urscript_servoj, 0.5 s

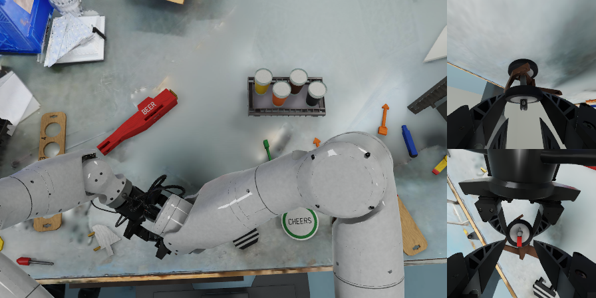R joints -151 93 147 -113 154 25 -34, 248 118 107, 11 21 -97, 86 -52 -1, 53. L joints 154 48 -109 -101 130 32 44, 262 140 63, -39 -58 -72, 84 -54 -1, 64. Camera 120 6 1026, 34 -2 -94, -5 -100 0
servoj([-2.6437, 1.6196, 2.5716, -1.9746, 2.6915, 0.4283, -0.5869]) # right
rq_move(103) # right
servoj([2.6871, 0.8352, -1.9089, -1.7632, 2.2712, 0.5509, 0.7748]) # left
rq_move(73) # left

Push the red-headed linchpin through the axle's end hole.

servoj([-2.6351, 1.6193, 2.5766, -1.9716, 2.7035, 0.4424, -0.5901]) # right
rq_move(86) # right
servoj([2.6873, 0.8352, -1.9086, -1.7635, 2.2713, 0.5506, 0.7725]) # left
rq_move(37) # left
